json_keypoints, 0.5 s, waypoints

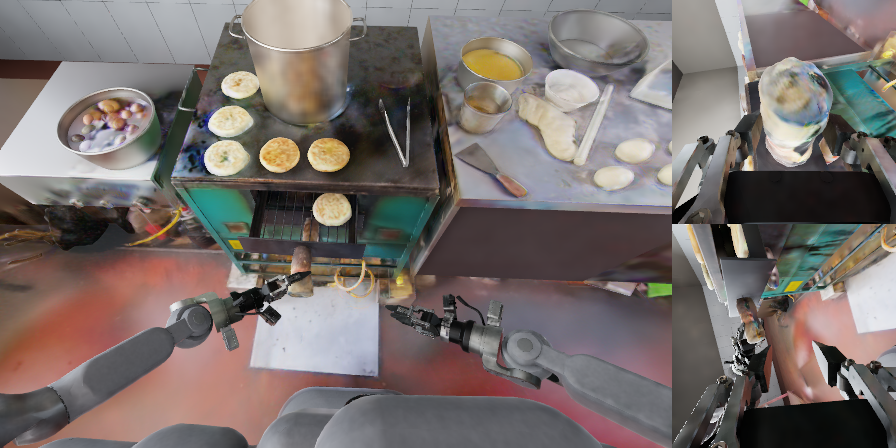R 299 -71 139, 35 84 -42, -16 -39 -91, 49. L 383 155 136, 50 -84 -23, 0 27 -96, 57. Camera 107 63 948, 48 2 -88, 4 -100 0
{"right": {"points": [257.3, -171.1, 189.5, 304.9, -57.2, 170.7, 293.7, -84.0, 107.8]}, "left": {"points": [323.3, 255.4, 163.5, 383.2, 165.4, 98.8, 383.1, 144.9, 173.0]}}

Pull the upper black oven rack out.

{"right": {"points": [257.0, -171.5, 189.6, 304.8, -57.6, 170.9, 293.5, -84.5, 107.7]}, "left": {"points": [255.8, 254.5, 164.4, 315.3, 162.4, 105.0, 315.0, 144.8, 170.6]}}
